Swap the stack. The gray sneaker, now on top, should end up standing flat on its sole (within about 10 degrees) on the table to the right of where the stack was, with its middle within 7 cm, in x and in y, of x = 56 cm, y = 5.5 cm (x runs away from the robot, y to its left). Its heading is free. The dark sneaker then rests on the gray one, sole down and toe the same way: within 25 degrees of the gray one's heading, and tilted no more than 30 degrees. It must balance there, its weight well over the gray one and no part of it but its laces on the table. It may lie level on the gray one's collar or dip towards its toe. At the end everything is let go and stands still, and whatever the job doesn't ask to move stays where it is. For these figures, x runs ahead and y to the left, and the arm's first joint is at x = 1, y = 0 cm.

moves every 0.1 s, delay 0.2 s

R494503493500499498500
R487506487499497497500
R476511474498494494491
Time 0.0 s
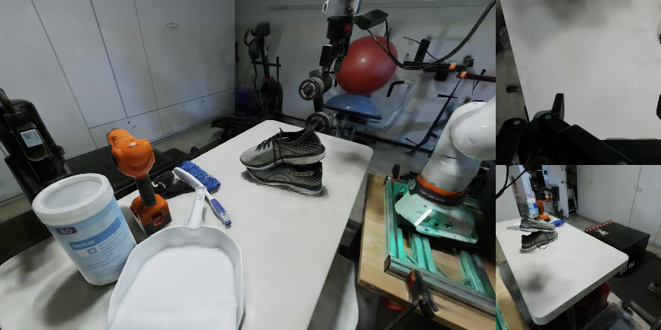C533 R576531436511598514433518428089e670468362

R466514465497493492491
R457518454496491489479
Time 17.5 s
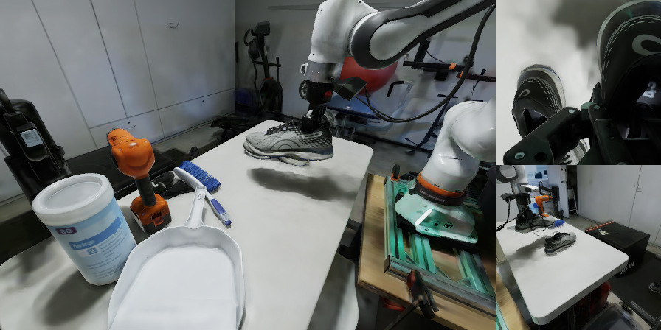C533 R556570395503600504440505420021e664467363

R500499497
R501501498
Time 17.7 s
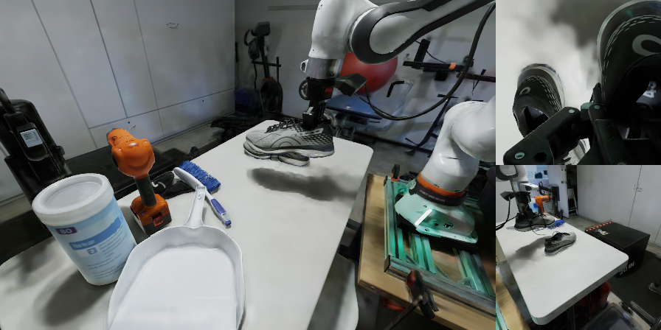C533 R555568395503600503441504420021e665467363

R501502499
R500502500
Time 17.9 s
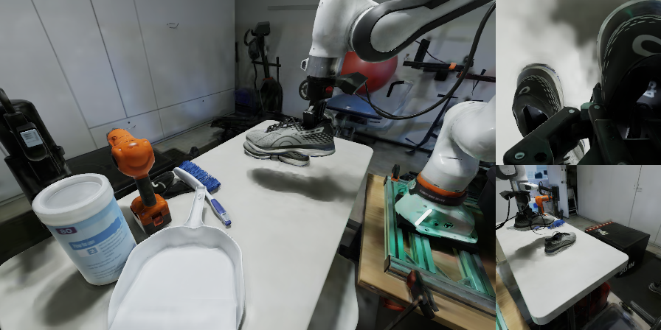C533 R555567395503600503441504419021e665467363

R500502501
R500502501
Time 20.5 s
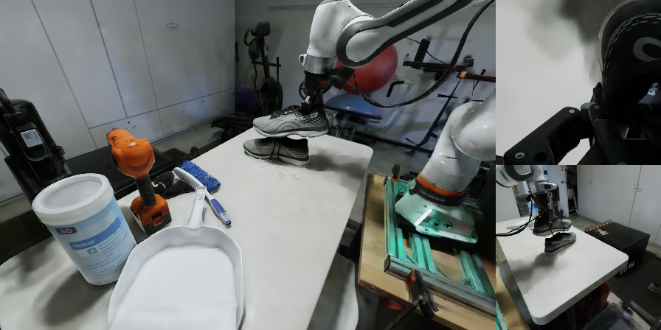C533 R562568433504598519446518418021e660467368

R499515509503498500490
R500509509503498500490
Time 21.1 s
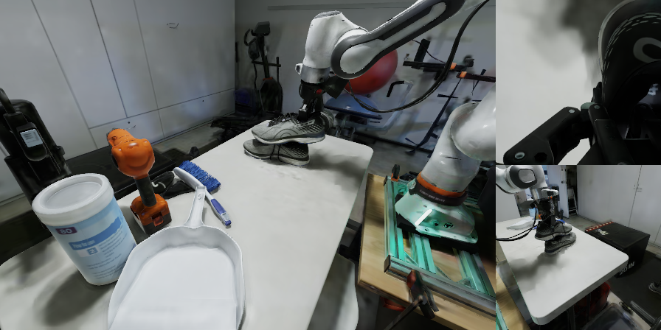C533 R561574434505598519448518417021e657466370

R501501508503499500490
R501501507
R500501505
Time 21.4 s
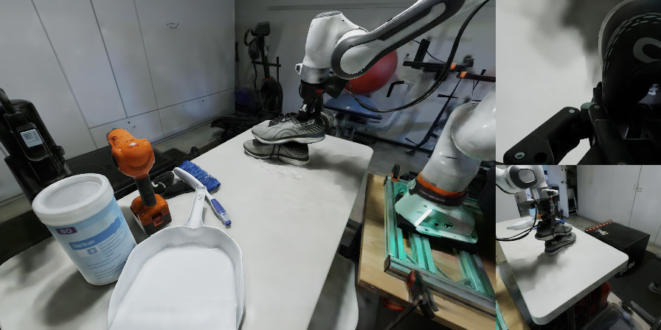C533 R561574435505598520448519416021e657466370

R500500502
hold
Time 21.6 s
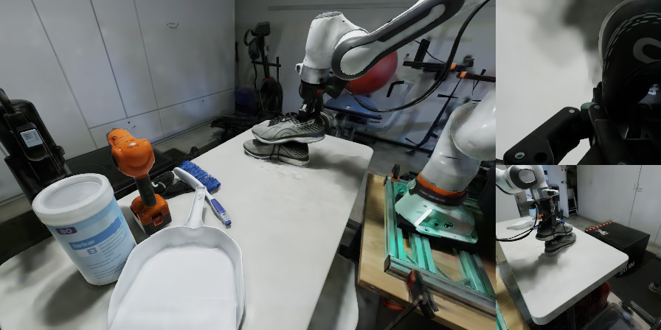C533 R561574436504598521449520417021e657467370

hold
hold
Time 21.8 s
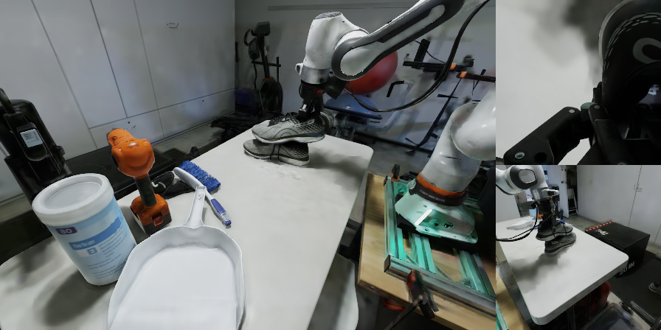C533 R561574436504598521449521417021e657467370

hold
R500500500500500500514
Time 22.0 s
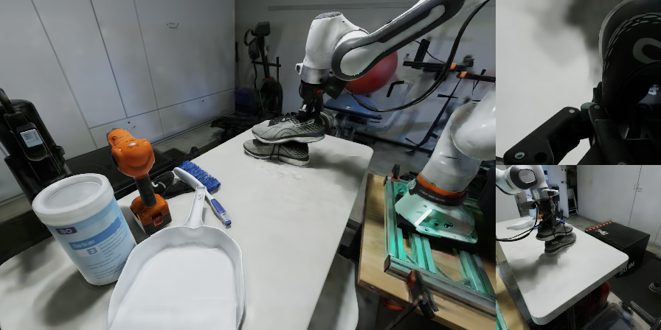C533 R561574436504598521449521417021e657467370

R500500499500500500514
R500500499500500500514
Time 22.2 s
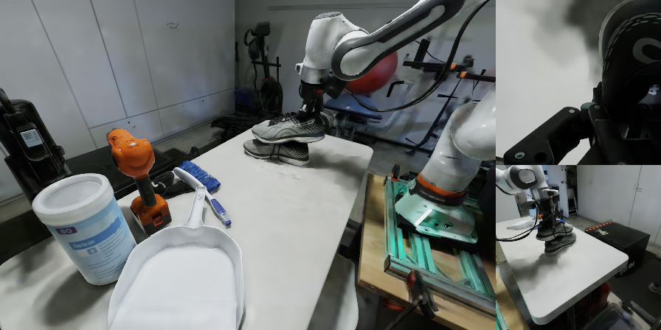C533 R561574436504598521449521417021e657467370

R501500499500500500507
hold
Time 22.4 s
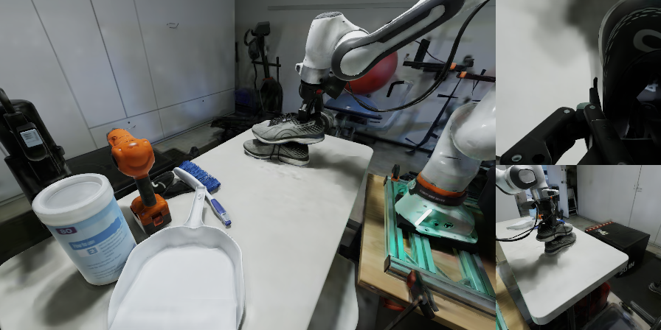C533 R561574437504598522449521417031e657467370

hold
R501494497
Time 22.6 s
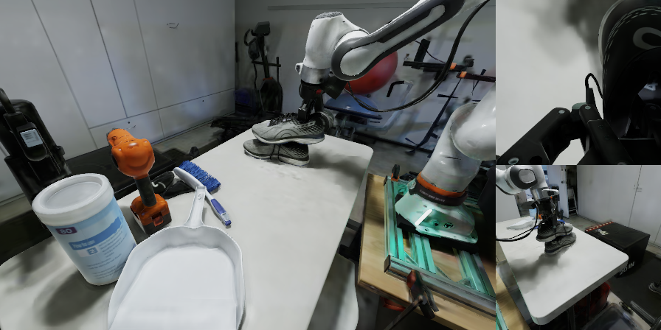C533 R561574437504598522449521417035e657467370

R501487496
R500473493
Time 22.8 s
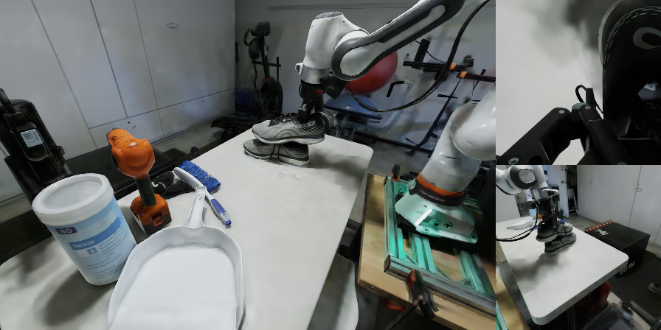C533 R561574437504598522449521416035e657467370

R500461490
R501447485
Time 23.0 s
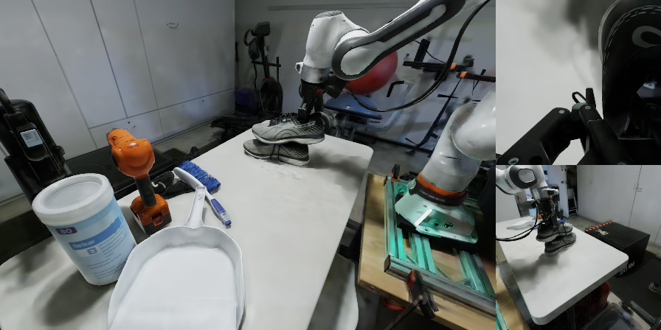C533 R561574437504597522449521417035e657467370

R501438481
R500437478497500499537
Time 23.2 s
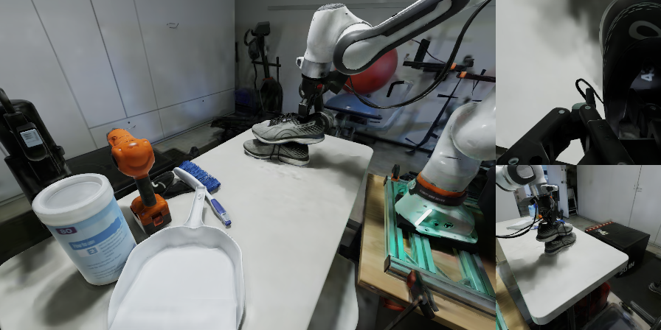C533 R560570437503597523449521417035e658467368

R499441477496500499537
R499454479495499499540
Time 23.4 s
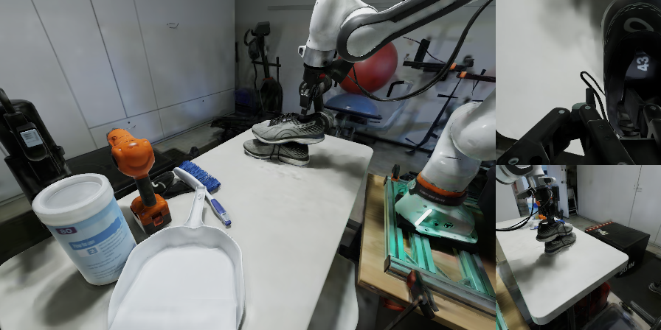C533 R560559435504597525448523418036e662467366

R499465482495499499540
R500481486494498498531
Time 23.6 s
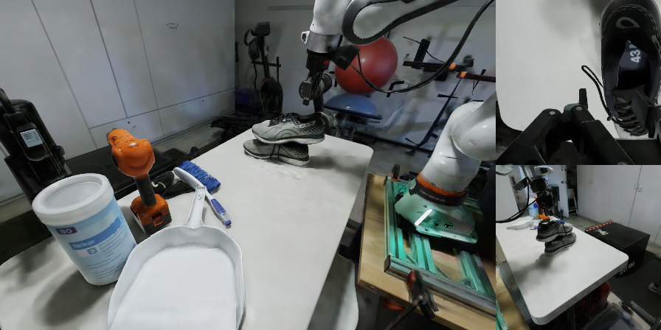C533 R560550433503597526447524418052e664467364

R500492488494498498521
R500498489494498498512
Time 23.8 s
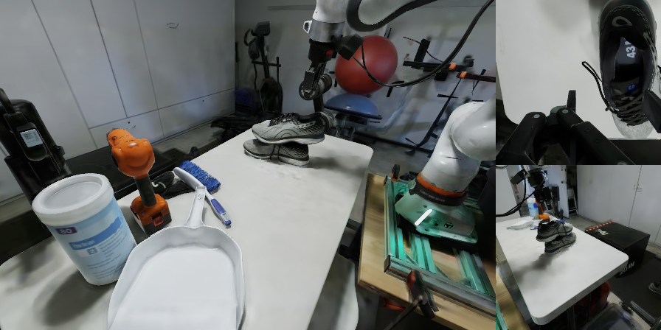C533 R560544432503597526447524419072e666467363

R499501490495498498500
R499501490495498498500
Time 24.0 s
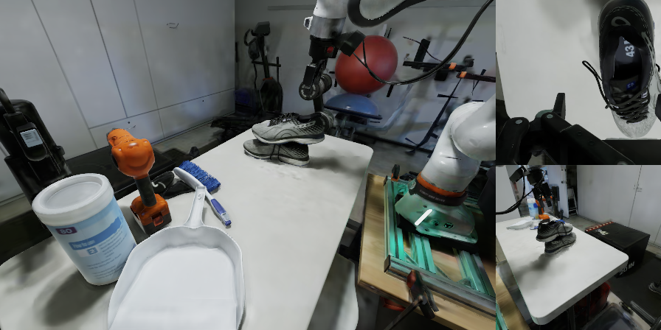C533 R560543432503597526447523419088e666467363

R499501490495497498500
R498500492495498499500
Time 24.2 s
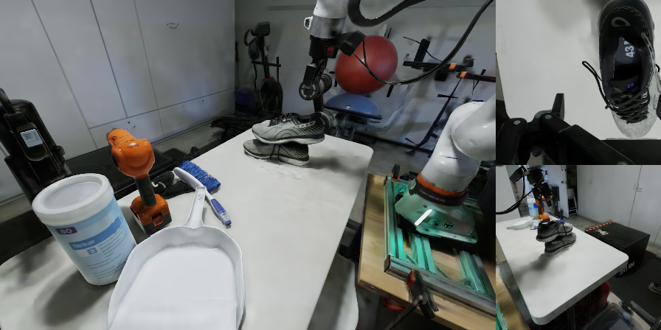C533 R560543432503597526447523419088e666467363

R498500495497498499500
hold
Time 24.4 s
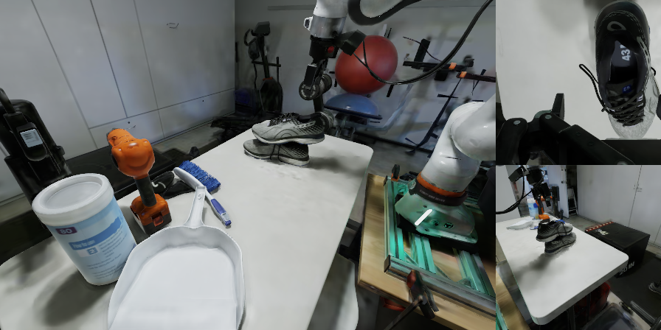C533 R561543431504597524447522418088e666467363

hold
R500501502
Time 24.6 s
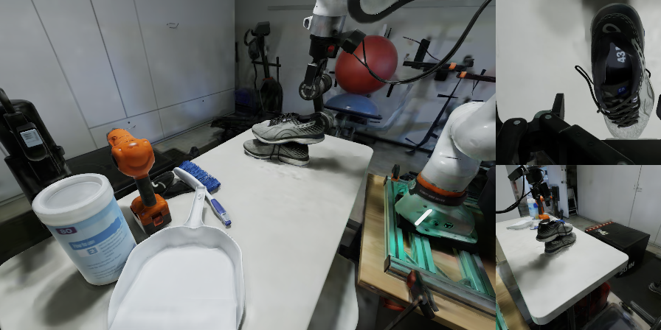C533 R560542429504597522449521417088e666467363

hold
hold
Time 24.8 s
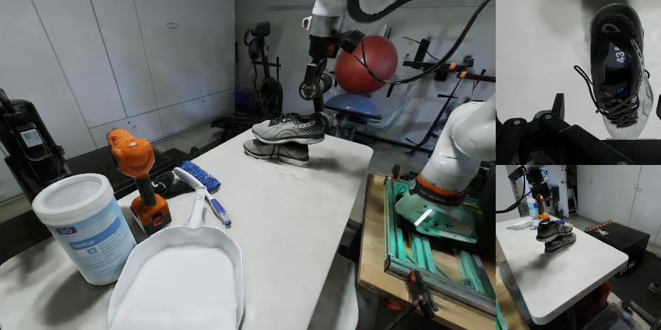C533 R560543429505598522449521416088e665467363

hold
hold
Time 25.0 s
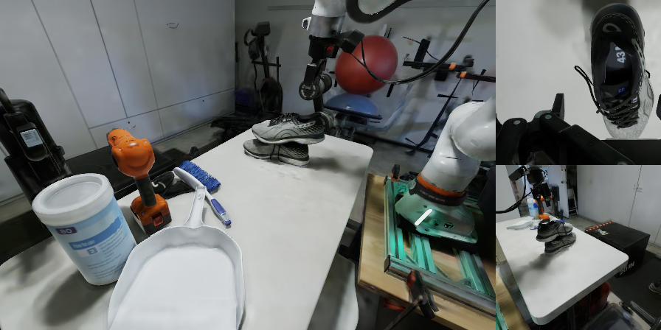C533 R560543429505598521449521416088e665467364

hold
hold
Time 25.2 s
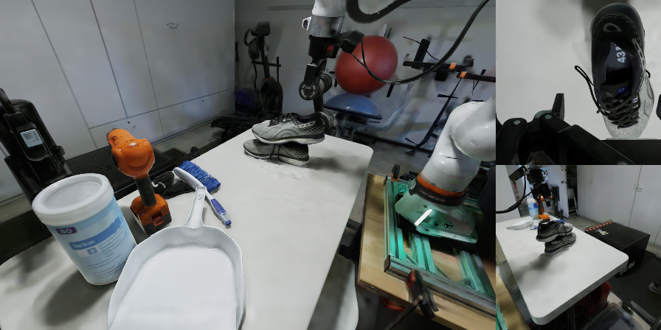C533 R560543430505598521449521416088e665467364

hold
hold
